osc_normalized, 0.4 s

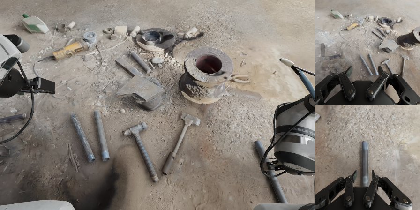R 257 -440 57, 24 2 -97, 10 -99 1, 55. L 346 365 408, 49 -1 -87, 2 -100 2, 89. Camera -16 -3 845, 59 3 -81, 3 -100 -2

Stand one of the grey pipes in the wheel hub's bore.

[0.007, 0.004, -0.132, 0.001, 0.004, -0.001, -0.25, 0.000, 0.000, 0.000, 0.000, 0.000, 0.000, -1.00]
